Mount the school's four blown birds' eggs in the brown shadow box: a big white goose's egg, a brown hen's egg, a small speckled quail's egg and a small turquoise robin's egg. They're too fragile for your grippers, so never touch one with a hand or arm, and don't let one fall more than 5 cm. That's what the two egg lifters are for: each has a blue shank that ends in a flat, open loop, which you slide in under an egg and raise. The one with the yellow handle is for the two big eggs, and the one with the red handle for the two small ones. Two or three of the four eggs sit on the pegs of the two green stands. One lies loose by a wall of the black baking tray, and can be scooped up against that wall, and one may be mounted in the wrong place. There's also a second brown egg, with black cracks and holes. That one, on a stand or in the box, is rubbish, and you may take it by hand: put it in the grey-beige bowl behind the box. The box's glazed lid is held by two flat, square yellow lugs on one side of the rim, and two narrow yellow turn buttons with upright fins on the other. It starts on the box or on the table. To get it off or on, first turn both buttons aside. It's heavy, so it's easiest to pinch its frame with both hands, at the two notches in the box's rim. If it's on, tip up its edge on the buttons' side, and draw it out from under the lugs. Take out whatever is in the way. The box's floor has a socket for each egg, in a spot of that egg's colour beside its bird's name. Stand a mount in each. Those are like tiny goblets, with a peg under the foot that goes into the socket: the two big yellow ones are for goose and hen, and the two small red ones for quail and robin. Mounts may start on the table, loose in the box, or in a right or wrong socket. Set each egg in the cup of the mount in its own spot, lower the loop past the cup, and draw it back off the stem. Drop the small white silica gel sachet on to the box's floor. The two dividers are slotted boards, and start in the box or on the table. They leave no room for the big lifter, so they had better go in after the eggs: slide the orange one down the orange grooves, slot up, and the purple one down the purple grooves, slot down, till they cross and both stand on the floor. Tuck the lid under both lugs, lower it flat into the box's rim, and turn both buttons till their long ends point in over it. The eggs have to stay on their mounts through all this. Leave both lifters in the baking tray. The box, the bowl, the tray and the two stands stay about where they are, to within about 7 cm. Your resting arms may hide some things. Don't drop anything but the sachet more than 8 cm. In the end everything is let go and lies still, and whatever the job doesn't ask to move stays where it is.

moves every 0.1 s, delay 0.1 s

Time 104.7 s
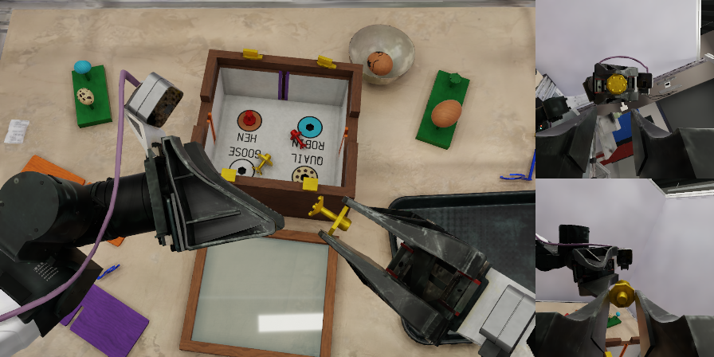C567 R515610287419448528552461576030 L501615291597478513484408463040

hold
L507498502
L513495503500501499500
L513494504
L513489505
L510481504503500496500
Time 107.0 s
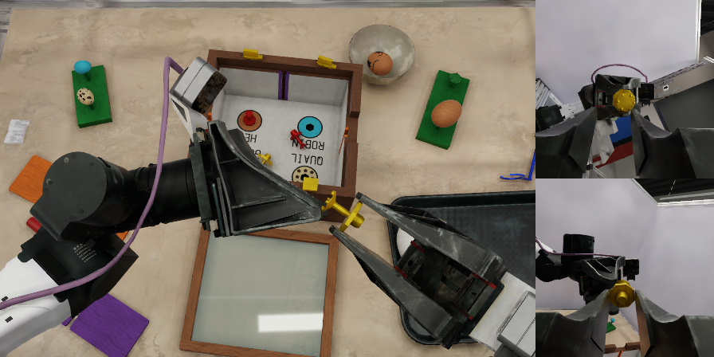C567 R518607287423443528556461573030 L511612293597477511482408465040

R494509500498498496490 L500497501
R494509500498498496490 L500497501
R494509500498498496490 L496498502
R494509500498498497490 L492499502
R494509500498498496490 L492499502
R494509500498498496490 L490500501
R494509500498498497490 L488501499
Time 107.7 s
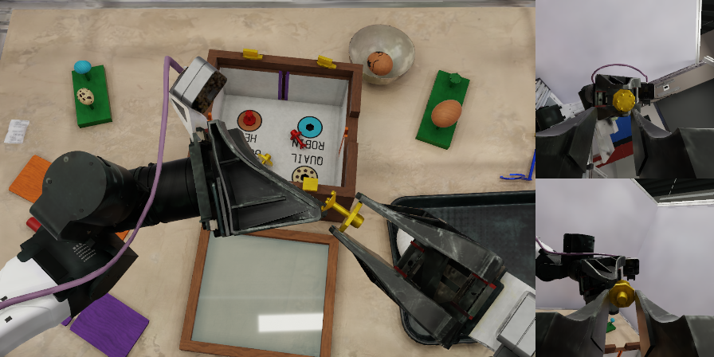C567 R517608287421445528554460574030 L511612293597477511482408464040

L487501498
R509486500502503506490 L484502497500499499518
R512481499503503508490 L483502495500500499518
R511482500503503507490 L483503495500500499513
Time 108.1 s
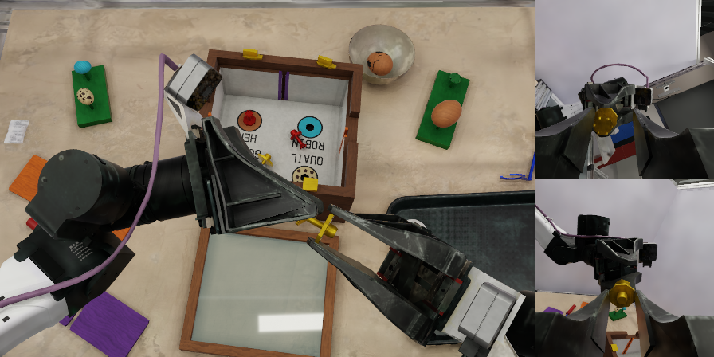C567 R513615287416454527547459578030 L510612294596476512482409464051

R509485502502503506490 L487506497
R509486502502503506490 L491508497
R507488501502503505490 L493509497
R505492501501502503490 L493508497
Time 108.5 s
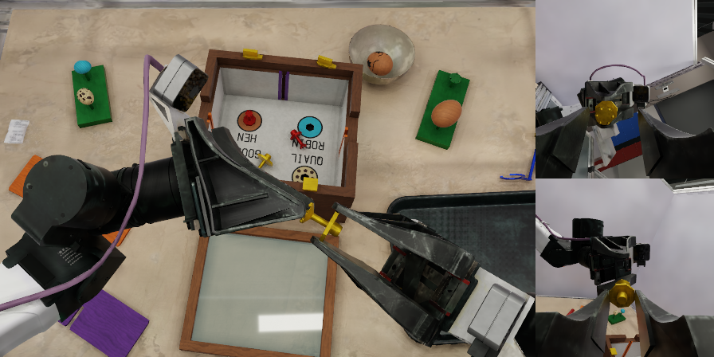C567 R514612287418450527549460577030 L508611293596475514482409463058

R502496501 L493507497
L494505497
L496501497
L498500497
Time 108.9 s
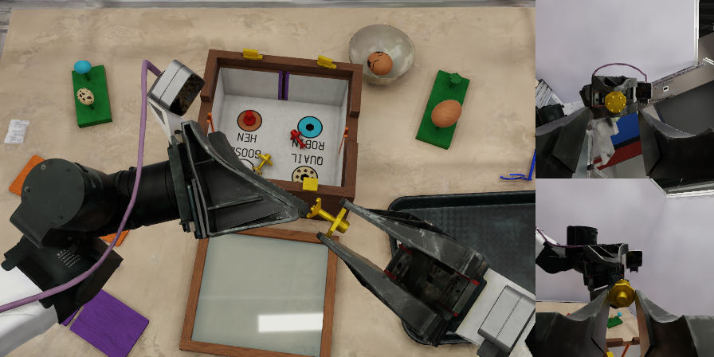C567 R515611287419448528551461576030 L507613293596476513482408464058

hold
hold
hold
hold
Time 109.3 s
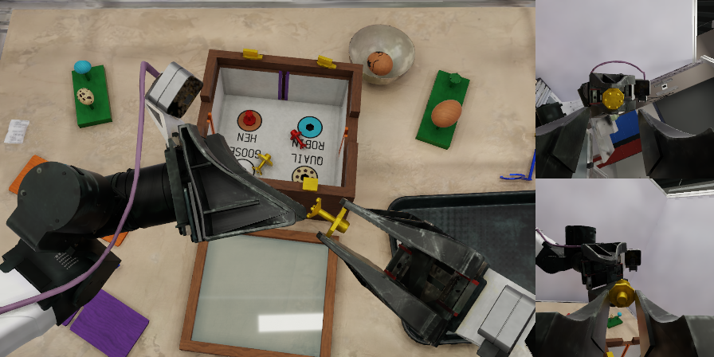C567 R515611287419448528551461576030 L506612292596475512481409464058

hold
hold
hold
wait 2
R501498500
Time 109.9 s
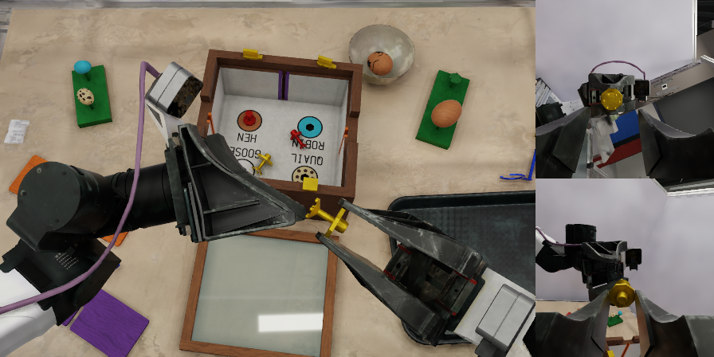C567 R515611287419449528551461576030 L506612292596475512481409464058

R501497500
R501497499
R500498498
R500499498
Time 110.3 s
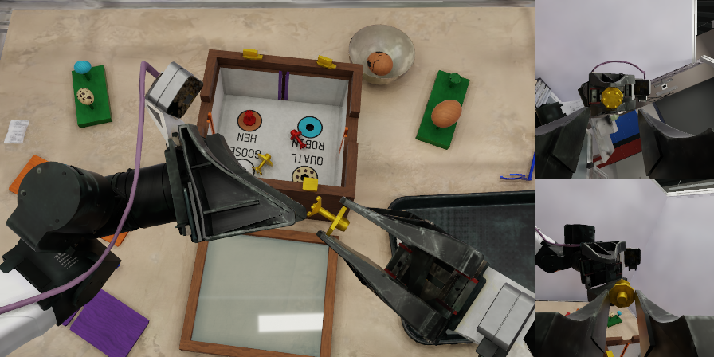C567 R515611287419448528552461576030 L506612292596475512481409464058

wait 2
L505499500501499502500
L508499500501499503500
L511498499502499505500
L510495500502498504500
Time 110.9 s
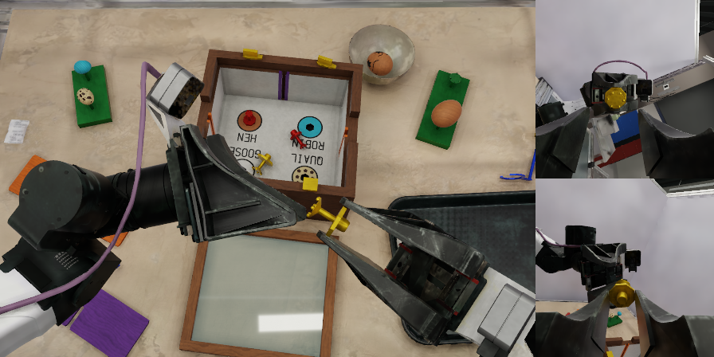C567 R515611287419448528551461576030 L506614293597477513483408464058

L512492501503498502500
L512492502
L513493503
L512492503
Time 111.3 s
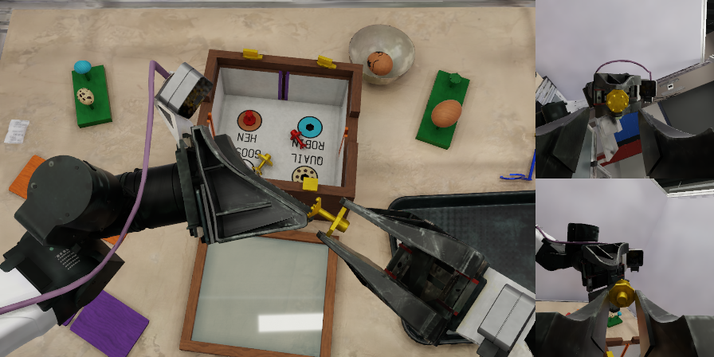C567 R515611287419448528551461576030 L509614292597480513486408463058

L509491502
L506490502
L505490501
L505490501
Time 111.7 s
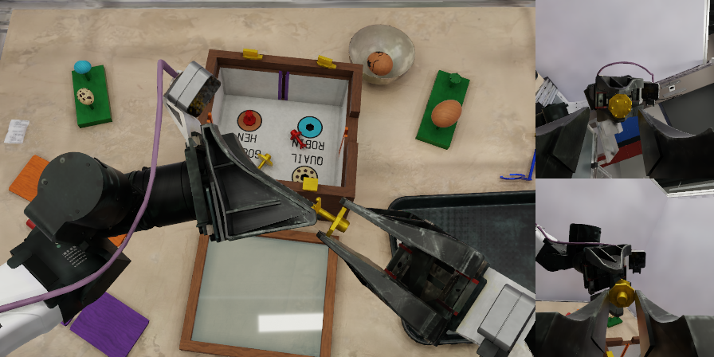C567 R515611287419448528551461576030 L510614293597480513486408463058

L505491500
L505491500
L504493500
L502496501
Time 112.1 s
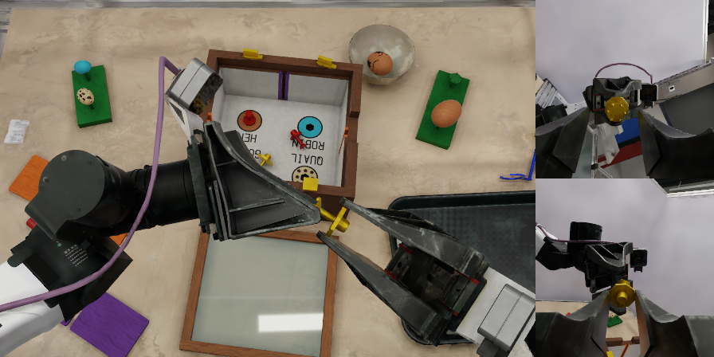C567 R515611287419448528551461576030 L511612293597480513486409462058

hold
hold
hold
hold
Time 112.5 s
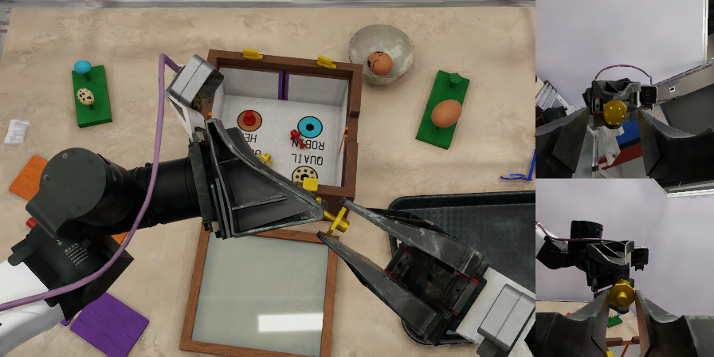C567 R515611287419448528551461576030 L512612293597480514486409461058

hold
hold
L500499499500501500460
L500499499500501500460
L500499499500501500467
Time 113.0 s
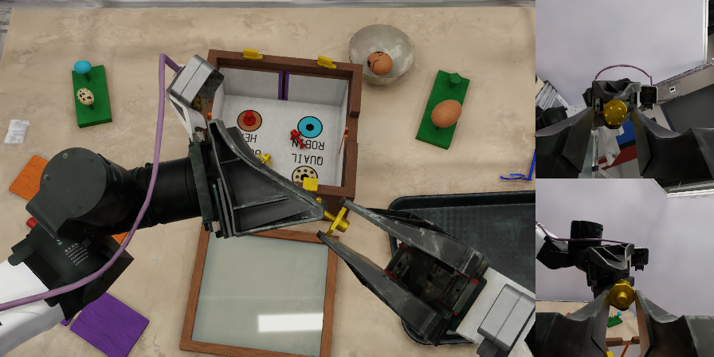C567 R515611287419449528551461576030 L512611293597479514486409461034

L500501499500501500492
L499501499500500500492
L500501499500500500492
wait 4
R500500500501500500518
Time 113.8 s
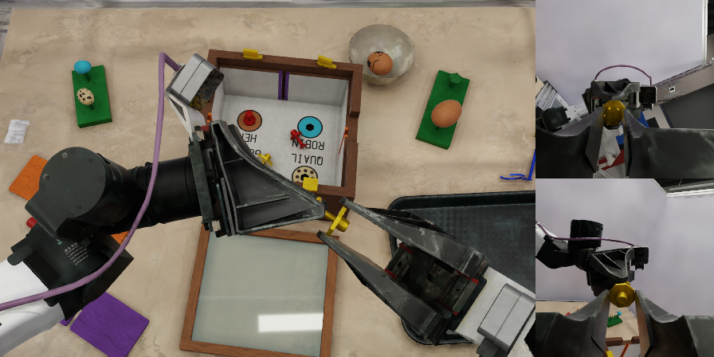C567 R515611287419449528551461576030 L512611293597479514486409461022

R500500500500500500518
R500500500500500500516
R499502500
R499503501
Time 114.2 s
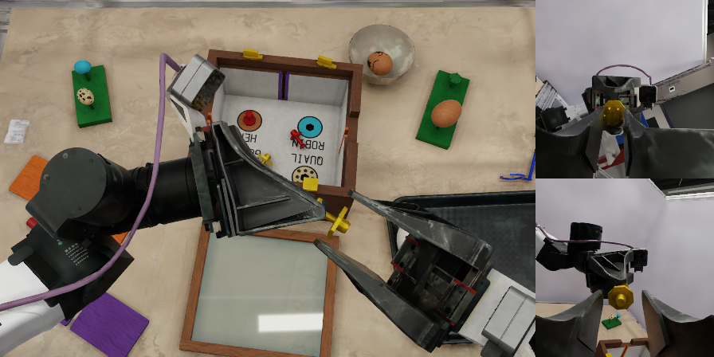C567 R515610287420447527552460576047 L512611293597479514486409461022

R499503501
R499503501
R499503501
R499503502
R499503502
R499503501
R499503501
R499503501
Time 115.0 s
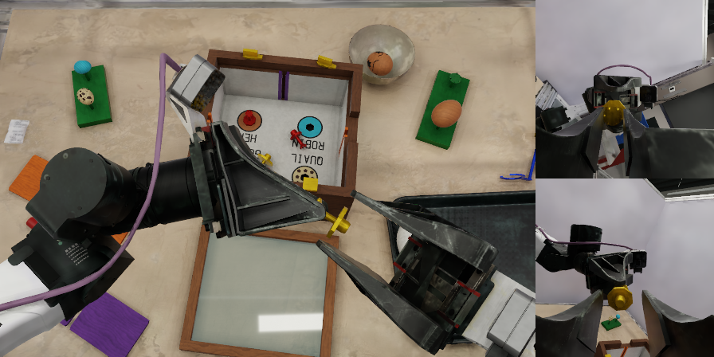C567 R516609286420447527552460576047 L512611293597479514486409461022

R499502501
hold
hold
hold
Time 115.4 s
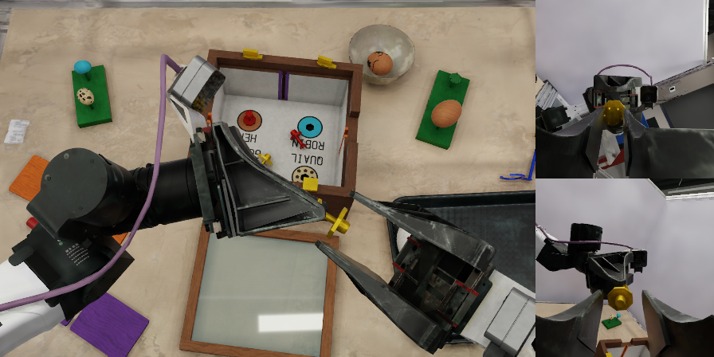C567 R516610286419447527552460576047 L512612293597480514486409461022

hold
R508505499
R516510497500501500500
R524520495500501499483
R528527492498499498483
R514528500495497495487
R498530510491496491500
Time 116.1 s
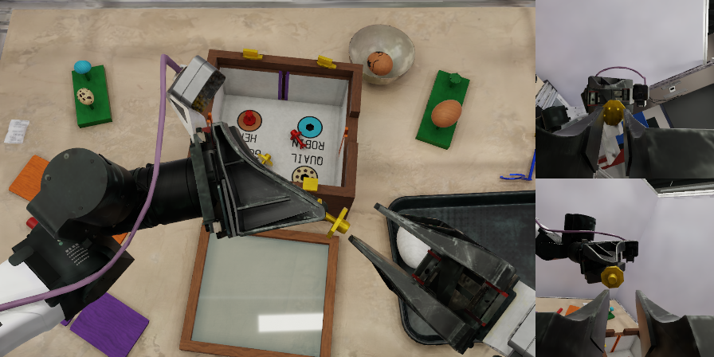C567 R524614287422446531557459572031 L512612293597480514486409461022

R484534520487494488500 L492504505501499504490
R481537524486495487500 L485509510503498507490
R484532525487496488500 L477515514504498511490
R487526523489497490500 L473519516505498514490
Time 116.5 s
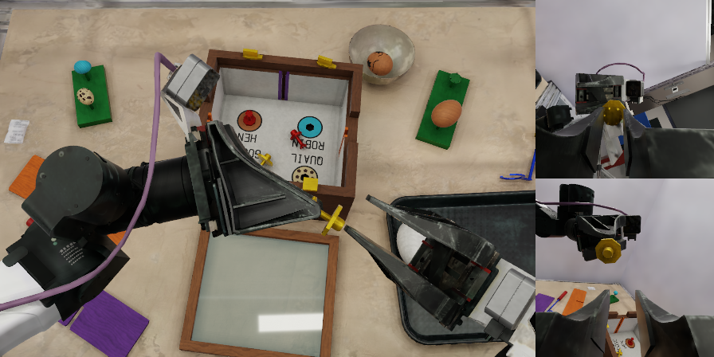C567 R522623293416459536552461576030 L510612295597482516489409459022

R488521521491497491500 L473522513505499517490
R489515521492497492500 L473522511505501518490
R489510520494497492500 L473519510506501518490
R490507521495498492500 L472517509506502517490
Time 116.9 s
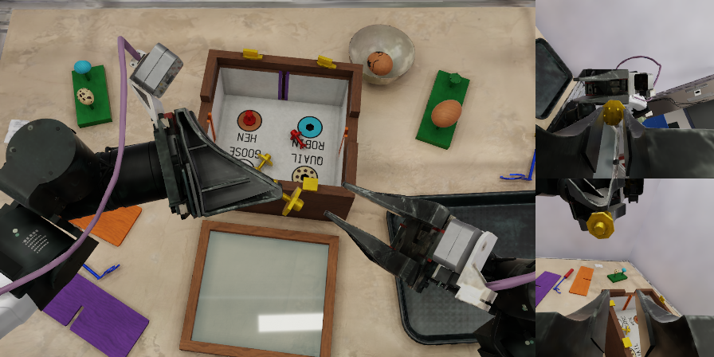C567 R518635302412475540547466581030 L501619302598495522505411455022

R490508521495498492500 L471519508506502517490
R490509522495499492500 L471520507506502517490
R490510523495499491500 L471519507505502517490
R490509524496499491500 L471519507505502517490
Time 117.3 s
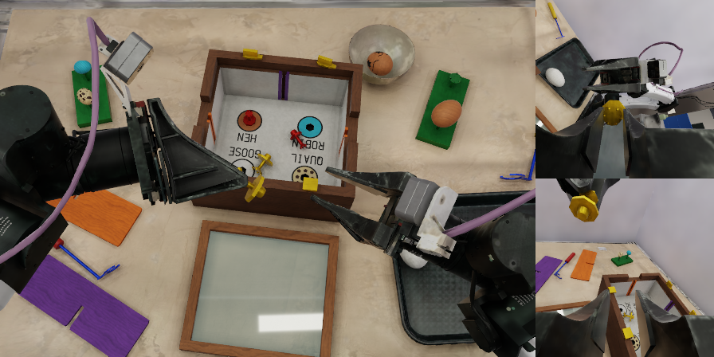C567 R515643310410489543544471585030 L492625307596509526522416450022

R490508525496499491500 L471520508504503517490
R490510526496499491500 L472523510503503517490
R490511525495499491500 L472526510502503517490
R490510525496499492500 L472525509502502517490
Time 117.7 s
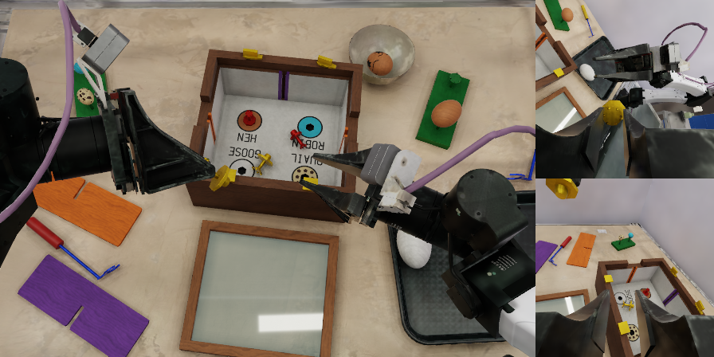C567 R512650319410503544542475587030 L483630312592523530537425445022

R490509526496499492500 L471523507503502516490
R490510527496499492500 L471520508503502515490
R490510528495500491500 L470520510503501515490
R490511528495500491500 L471521512503500516490
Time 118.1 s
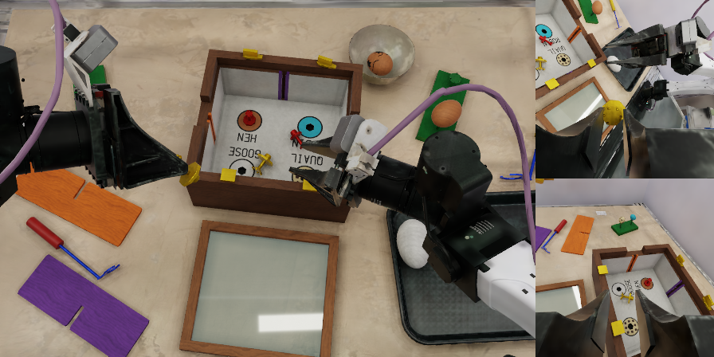C567 R509658326411516543540478589030 L474636316587536533549435443022

R491511528495500491500 L471521512503500516490
R491512529495500491500 L470521512504500516490
R491513529494500491500 L469520513504499516490
R491514530494501490500 L469519514504499515490
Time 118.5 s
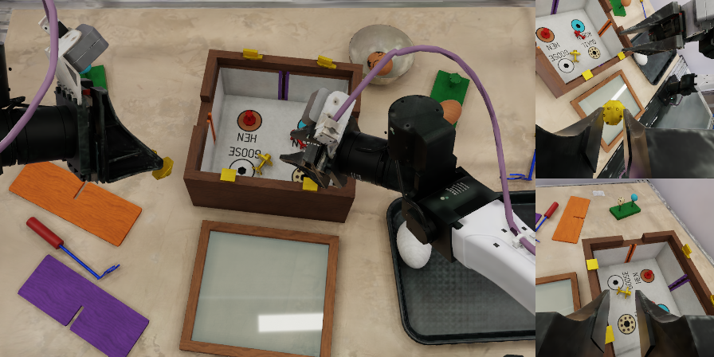C567 R505665335414529542538482591030 L465643321579548538560447441022

R490514529494500490500 L469518514504499515490
R489514527494500490500 L470517515504499515490
R490515527494500491500 L470517515504498515490
R490515527493500491500 L470517516504498515490
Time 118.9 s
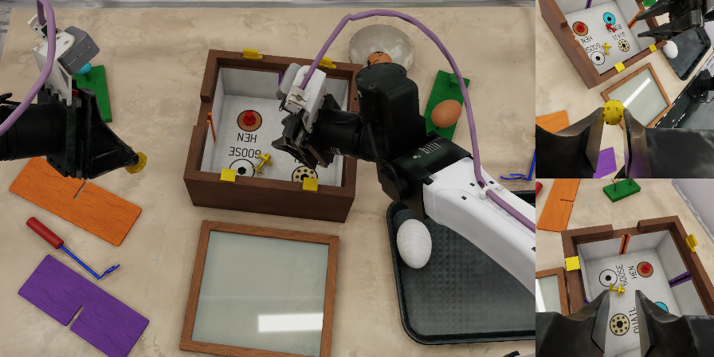C567 R503672343418542540537486592030 L456649325570558543569461440022

R490516527493500491500 L469517517504498515490
R490515527493500490500 L468518517504498515490
R490516526493500490500 L468518517504498515490
R490516525493500490500 L468518518504498514490
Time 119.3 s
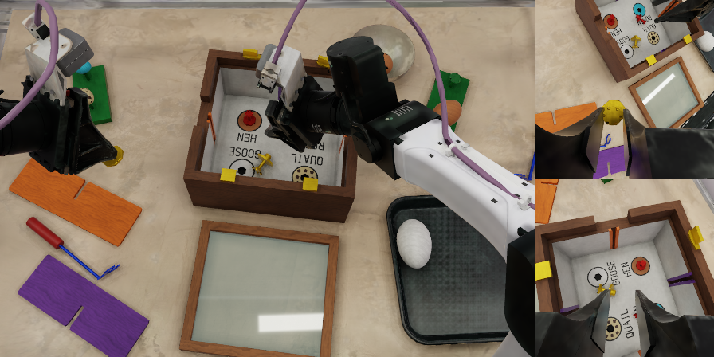C567 R500679352424554537538491592030 L447654330558565548576476440022

R489517524492499490500 L469519519505497514490
R489517522492499490500 L470520519504497514490
R491511515494499493500 L478517515503498510490
R493510510494499494500 L482515513502499508490
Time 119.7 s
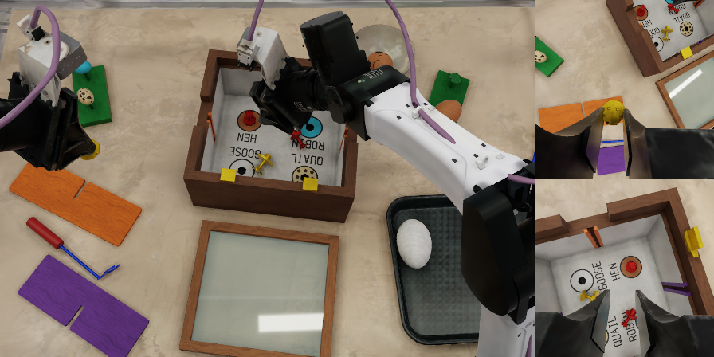C567 R497686361431564533538494592030 L438659334547570554581491441022

R493507508495499495500 L485513511502499506490
R490504511496498496500 L486512510501499505490
R490503510497498496500 L488511509500499504490
R492503506497498497500 L492509507
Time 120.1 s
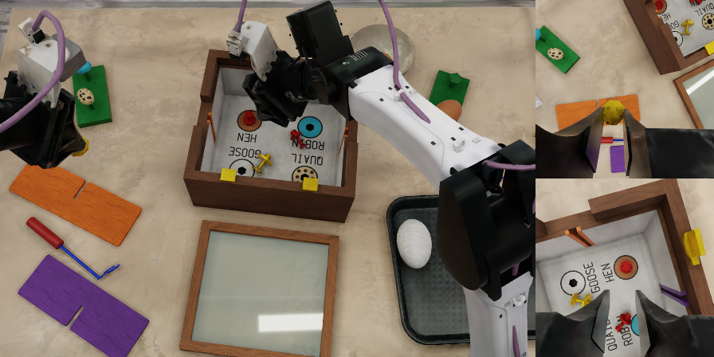C567 R496690365435570530539497592030 L434661337540572556582500442022

R493502504498498497500 L495508505
R493500505498498498500 L498507503
R492500506 L499506503
R491500506499498499500 L499506502498500498490
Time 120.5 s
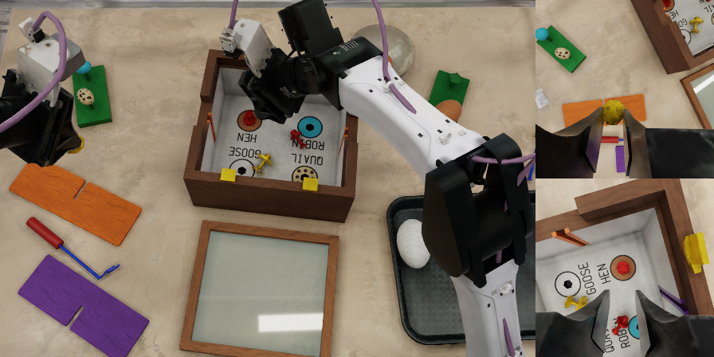C567 R496692367438574527539499592030 L432662338538573557582503442022

R492499504 L499506502498500498490
R493496503 L500505501498500498490
R493494501 L501503501
R493492500 L503501500
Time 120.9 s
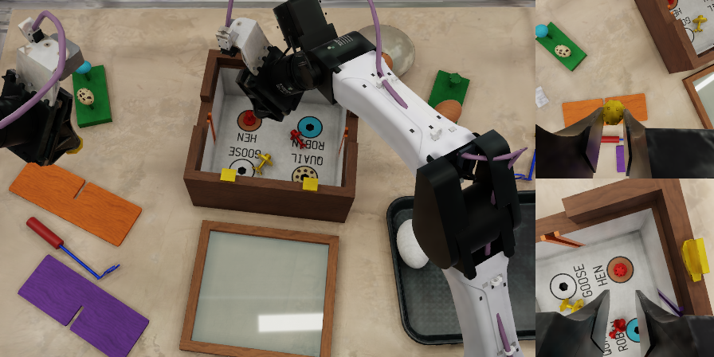C567 R496694368440576526539500592030 L432663338537573557582502443022

R492492501 L503499499
R492492501 L503499499
R492492502 L502499499
R494495501
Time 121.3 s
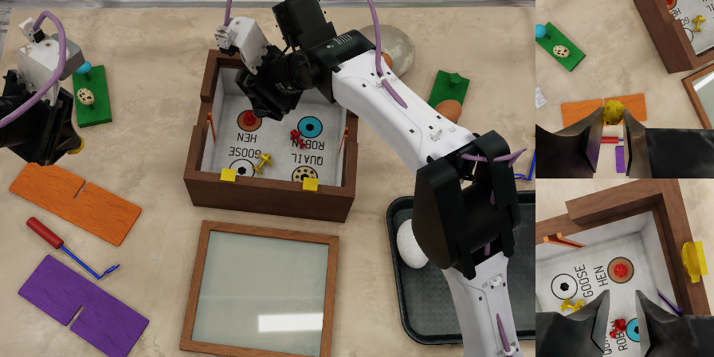C567 R495693369439575526539499592030 L432663338538573556582501443022

R497498500
R499501499
R500502498
R500502498
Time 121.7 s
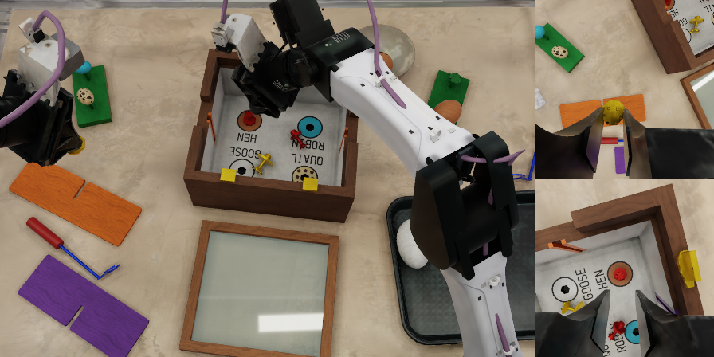C567 R494692369439574527538498593030 L432663338539573556582500442022

R500502498
R500502498
R500502499
R501502499
R501502499
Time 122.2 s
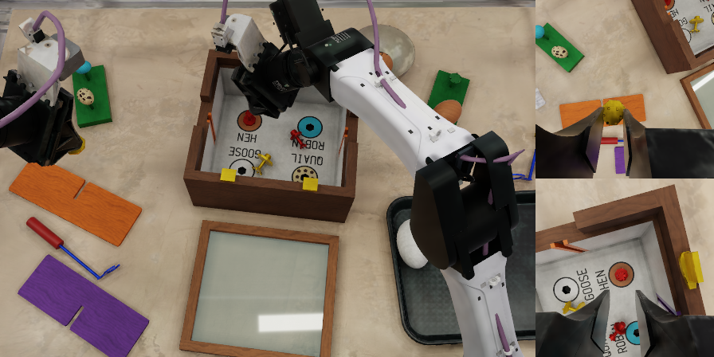C567 R493692369438574526537499593030 L432663338539573556582500442022

R501502499
R501502499
R501502499
R501502499
R501502500
R501502499
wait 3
R500498502
R500498502
